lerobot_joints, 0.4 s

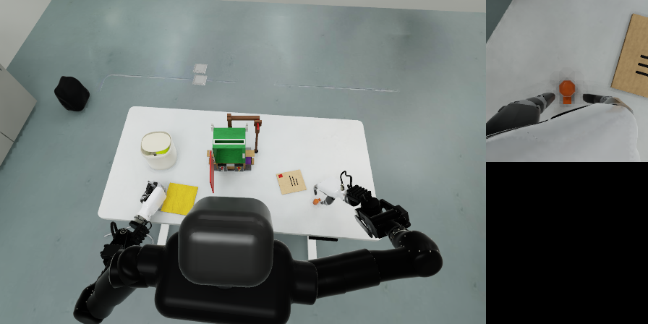R joints 64 -72 -11 91 -101 -3 18, 341 -341 -4, -17 29 -94, 87 50 0, 35, tips -25 133 202, -32 183 214, -39 127 163, -60 130 156, -82 134 150. L joints 26 21 -86 -93 -126 20 11, 359 363 -5, 69 46 -56, 56 -83 1, 33, tips 28 112 189, 30 181 200, 37 127 148, 58 132 141, 79 136 135. Camera -81 -48 1099, 47 2 -88, 4 -100 -1
{"right_j1.pos": 64.3, "right_j2.pos": -72.3, "right_j3.pos": -10.7, "right_j4.pos": 90.7, "right_j5.pos": -100.6, "right_j6.pos": -2.6, "right_j7.pos": 18.4, "right_grip.pos": 37, "right_thumb_x.pos": -25.2, "right_thumb_y.pos": 132.7, "right_thumb_z.pos": 201.6, "right_index_x.pos": -31.9, "right_index_y.pos": 182.9, "right_index_z.pos": 214.1, "right_middle_x.pos": -38.9, "right_middle_y.pos": 127.3, "right_middle_z.pos": 162.9, "right_ring_x.pos": -60.4, "right_ring_y.pos": 130.3, "right_ring_z.pos": 156.3, "right_little_x.pos": -81.5, "right_little_y.pos": 133.8, "right_little_z.pos": 150.2, "left_j1.pos": 25.6, "left_j2.pos": 21.4, "left_j3.pos": -86.0, "left_j4.pos": -93.2, "left_j5.pos": -126.3, "left_j6.pos": 20.0, "left_j7.pos": 11.2, "left_grip.pos": 36, "left_thumb_x.pos": 28.0, "left_thumb_y.pos": 111.8, "left_thumb_z.pos": 189.2, "left_index_x.pos": 30.0, "left_index_y.pos": 180.9, "left_index_z.pos": 199.7, "left_middle_x.pos": 36.9, "left_middle_y.pos": 126.8, "left_middle_z.pos": 148.0, "left_ring_x.pos": 58.3, "left_ring_y.pos": 132.0, "left_ring_z.pos": 141.4, "left_little_x.pos": 79.5, "left_little_y.pos": 136.0, "left_little_z.pos": 134.9}

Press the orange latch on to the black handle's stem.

{"right_j1.pos": 62.8, "right_j2.pos": -70.9, "right_j3.pos": -11.4, "right_j4.pos": 90.4, "right_j5.pos": -101.0, "right_j6.pos": -4.4, "right_j7.pos": 16.8, "right_grip.pos": 43, "right_thumb_x.pos": -25.2, "right_thumb_y.pos": 133.3, "right_thumb_z.pos": 201.4, "right_index_x.pos": -32.0, "right_index_y.pos": 182.2, "right_index_z.pos": 214.2, "right_middle_x.pos": -38.9, "right_middle_y.pos": 127.3, "right_middle_z.pos": 162.9, "right_ring_x.pos": -60.3, "right_ring_y.pos": 130.3, "right_ring_z.pos": 156.2, "right_little_x.pos": -81.5, "right_little_y.pos": 133.8, "right_little_z.pos": 150.2, "left_j1.pos": 25.6, "left_j2.pos": 21.4, "left_j3.pos": -86.0, "left_j4.pos": -93.2, "left_j5.pos": -126.3, "left_j6.pos": 20.0, "left_j7.pos": 11.2, "left_grip.pos": 18, "left_thumb_x.pos": 28.0, "left_thumb_y.pos": 111.6, "left_thumb_z.pos": 189.3, "left_index_x.pos": 30.0, "left_index_y.pos": 180.8, "left_index_z.pos": 199.7, "left_middle_x.pos": 36.9, "left_middle_y.pos": 126.8, "left_middle_z.pos": 148.0, "left_ring_x.pos": 58.3, "left_ring_y.pos": 132.0, "left_ring_z.pos": 141.4, "left_little_x.pos": 79.5, "left_little_y.pos": 136.0, "left_little_z.pos": 134.9}
